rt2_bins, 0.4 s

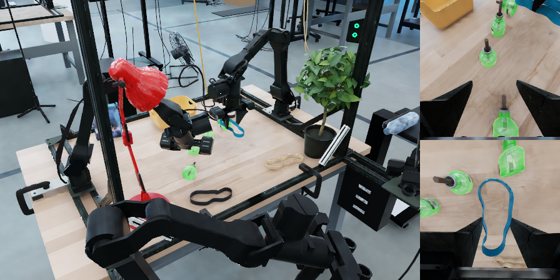R -28 -158 78, 0 0 -100, -6 -100 0, 48. L -74 71 64, 42 -43 -80, -73 -68 -1, 79. Camera -1011 598 784, 71 -46 -53, -55 -83 -1

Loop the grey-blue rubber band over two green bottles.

0 133 142 138 128 128 90 135 113 138 131 168 166 129 1
